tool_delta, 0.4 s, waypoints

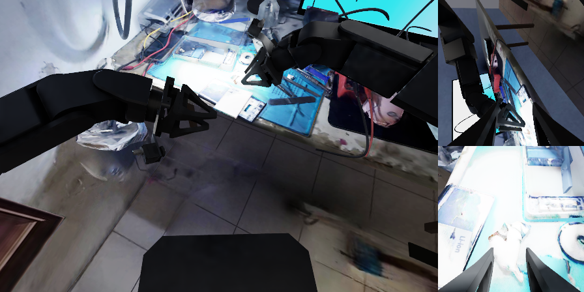R 74 357 426, -69 69 23, 31 -1 95, 37. L -25 301 235, 92 40 1, -40 92 4, 40. Base. Camera 374, 0 86 51, 100 0 0

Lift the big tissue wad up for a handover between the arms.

R501501501498500502514 L500500500500500500500 B500500500
